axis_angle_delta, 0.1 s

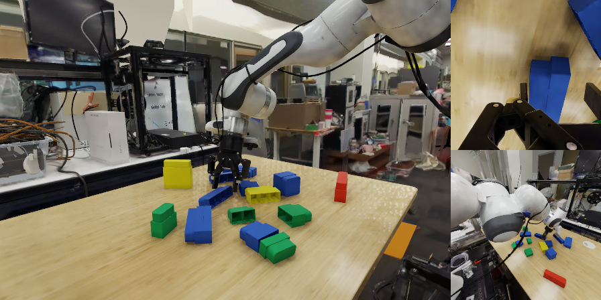R 710 64 32, -15 31 -94, -92 -38 2, 66. Camera 106 499 316, 79 -58 -21, -59 -81 -1

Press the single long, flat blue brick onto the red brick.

position: 0.4 0.3 -1.1; rotation: -0.01 -0.99 -0.12 1.2
